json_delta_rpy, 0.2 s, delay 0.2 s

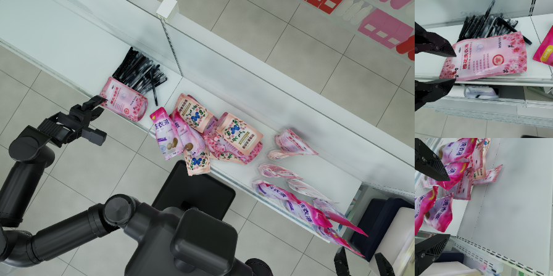R 267 -444 264, 77 29 -57, 37 -93 3, 103. L 224 581 51, 58 12 -80, -81 2 -58, 46. Camera 265 93 989, 7 4 -100, 51 -86 0

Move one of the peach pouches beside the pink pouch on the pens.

{"left": {"position": {"x": 15.6, "y": -26.5, "z": 30.7}, "rotation": {"roll": -2.4, "pitch": 3.7, "yaw": 3.2}, "grip": 0.93}}
